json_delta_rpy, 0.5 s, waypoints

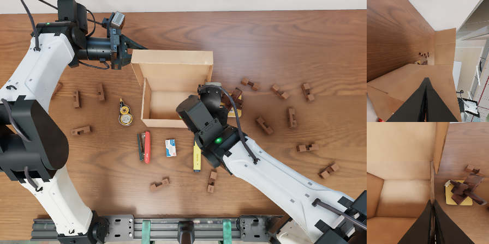R 347 -58 94, 68 -3 -74, -4 -100 1, 6. L 475 113 186, 12 -94 -31, -4 -32 95, 0. Camera 145 4 705, 25 1 -97, 0 -100 -1

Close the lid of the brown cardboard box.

{"right": {"grip": 0.00}, "left": {"position": {"x": 0.0, "y": 1.5, "z": 6.2}, "rotation": {"roll": -0.7, "pitch": -0.3, "yaw": 0.3}}}
